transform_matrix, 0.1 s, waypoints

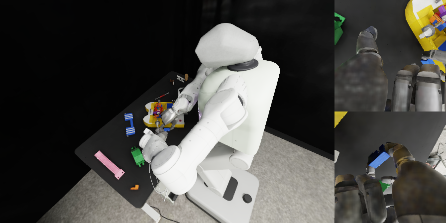R 313 131 71, 7 6 -100, -77 -63 -9, 36, tips -48 -74 198, -47 -122 200, -24 -79 96, -4 -83 91, 16 -88 80. L 347 241 110, 81 -38 -45, -52 -82 -25, 92, tips -58 44 199, -58 153 198, -25 76 100, -5 79 94, 14 83 85. Camera -22 656 935, 36 -57 -74, -84 -54 0
right matrix: 0.634 -0.770 0.070 0.313 -0.773 -0.631 0.061 0.131 -0.003 -0.093 -0.996 0.071; gripper: 0.036; thumb: -0.048 -0.074 0.198; index: -0.047 -0.122 0.200; middle: -0.024 -0.079 0.096; ring: -0.004 -0.083 0.091; little: 0.016 -0.088 0.080
left matrix: 0.268 -0.521 0.810 0.347 -0.435 -0.816 -0.381 0.241 0.860 -0.250 -0.445 0.110; gripper: 0.092; thumb: -0.058 0.044 0.199; index: -0.058 0.153 0.198; middle: -0.025 0.076 0.100; ring: -0.005 0.079 0.094; little: 0.014 0.083 0.085

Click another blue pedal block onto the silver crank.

right matrix: 0.648 -0.756 0.086 0.321 -0.761 -0.645 0.070 0.124 0.003 -0.111 -0.994 0.081; gripper: 0.022
left matrix: 0.214 -0.521 0.826 0.348 -0.473 -0.795 -0.380 0.237 0.855 -0.309 -0.417 0.110; gripper: 0.095; thumb: -0.057 0.045 0.199; index: -0.058 0.152 0.198
